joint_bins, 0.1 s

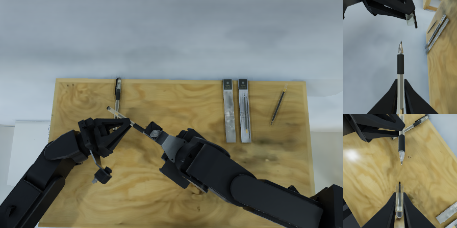R joints -50 37 70 -113 -58 -12 67, 392 -62 138, 26 40 -88, 83 -55 -1, 11. L joints 19 -24 -39 81 -45 6 37, 454 41 115, 44 -89 13, -15 -21 -97, 10. Camera 312 -73 826, 23 2 -97, 3 -100 -1

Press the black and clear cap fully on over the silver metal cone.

127 126 128 130 128 128 128 0 128 128 128 128 128 128 128 0
